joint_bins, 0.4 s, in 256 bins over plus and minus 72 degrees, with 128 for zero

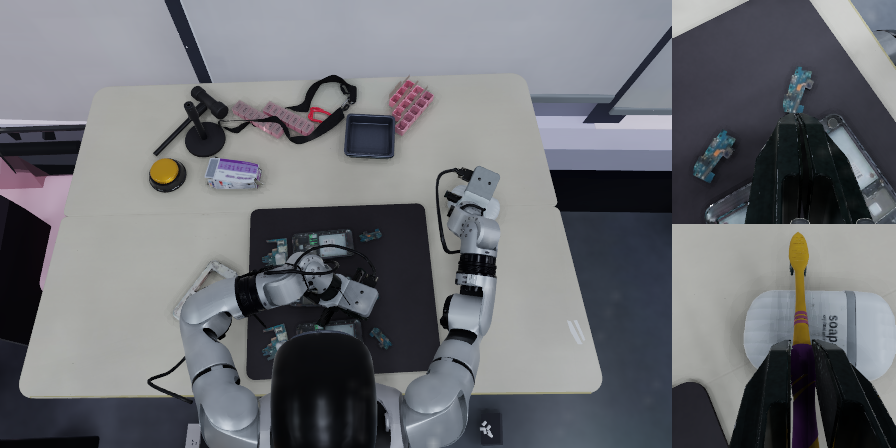R joints -59 -36 -5 41 55 59 -38, 417 -303 69, 60 -29 -75, -47 -88 -3, 12. L joints -71 34 -59 -15 -28 42 -62, 184 -62 91, -35 -57 -75, -86 51 1, 0. Camera -1 -19 989, 38 0 -92, -5 -100 -2

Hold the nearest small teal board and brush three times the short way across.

128 129 130 134 126 125 132 0 128 128 128 128 128 128 128 0
